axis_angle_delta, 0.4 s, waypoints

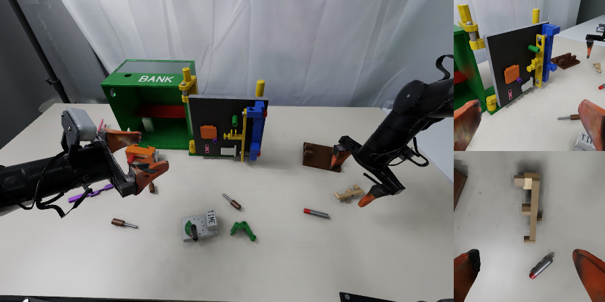R 291 -315 76, -3 17 -98, -96 -28 -2, 99. L 279 145 195, 63 -73 -27, -76 -65 -2, 99. Camera -14 -12 481, 72 0 -70, 0 -100 0

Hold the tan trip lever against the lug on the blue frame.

right position: -0.5 1.2 -5.5; rotation: 0.48 -0.03 -0.88 1.3; gripper: 3.2
left position: 0.0 0.0 0.0; gripper: 10.0
